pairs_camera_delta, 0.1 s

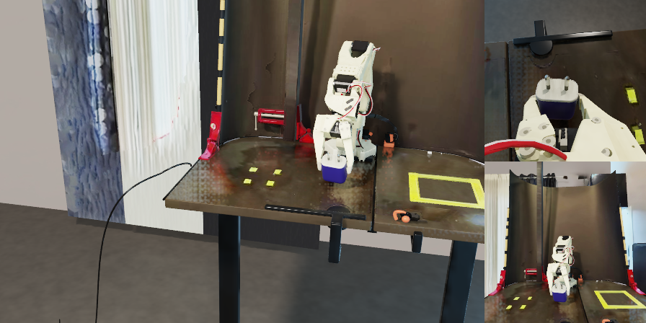R 160 6 1012, -23 96 -17, -94 -17 31, 43. Camera 414, 1 -93 -36

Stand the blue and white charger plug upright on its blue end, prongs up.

position x=+8 y=+4 z=-13 rotation rx=-13.3 ry=-4.3 rz=+3.4 grip=-17
